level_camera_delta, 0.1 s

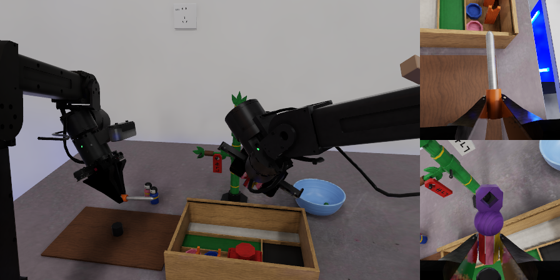R 90 304 531, -2 67 74, 82 43 -37, 21. L -188 334 509, 47 84 -26, -16 -22 -96, 14. Camera 478, 0 38 93, 100 0 0

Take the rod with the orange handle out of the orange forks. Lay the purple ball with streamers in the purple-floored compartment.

R513518456467517516488 L500500499499500500486
